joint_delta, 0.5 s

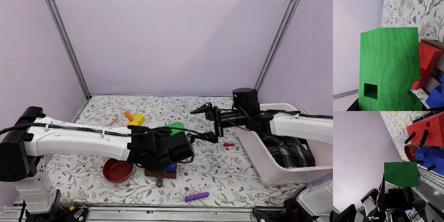R joints 30 81 49 5 -55 94, 246 -90 233, 3 97 -25, -45 -21 -87, 93. L joints -78 105 83 -44 -58 18, 218 30 198, 88 -6 -47, -48 -15 -87, 60. Camera -172 9 649, 77 2 -64, 2 -100 -1

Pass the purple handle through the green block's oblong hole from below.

R518520493553501528501 L496497526526489517459
